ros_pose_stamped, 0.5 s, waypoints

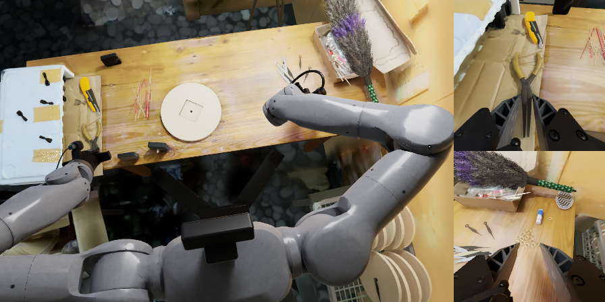R 387 -353 364, 20 -60 -77, -95 -32 0, 34. L 353 385 313, 57 6 -82, 11 -99 0, 19. Camera 97 -17 1287, 19 -3 -98, -15 -99 0
right_pose: {position: {x: 0.3867, y: -0.3534, z: 0.3643}, orientation: {x: 0.764, y: -0.550, z: 0.274, w: 0.196}}
right_gripper: {position: 0.0344}
left_pose: {position: {x: 0.3535, y: 0.3848, z: 0.3127}, orientation: {x: -0.952, y: -0.051, z: -0.301, w: 0.017}}
left_gripper: {position: 0.0191}

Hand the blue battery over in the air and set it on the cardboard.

right_pose: {position: {x: 0.3860, y: -0.4162, z: 0.3427}, orientation: {x: 0.701, y: -0.626, z: 0.255, w: 0.228}}
right_gripper: {position: 0.0343}
left_pose: {position: {x: 0.3533, y: 0.3851, z: 0.3115}, orientation: {x: -0.953, y: -0.051, z: -0.299, w: 0.015}}
left_gripper: {position: 0.0351}
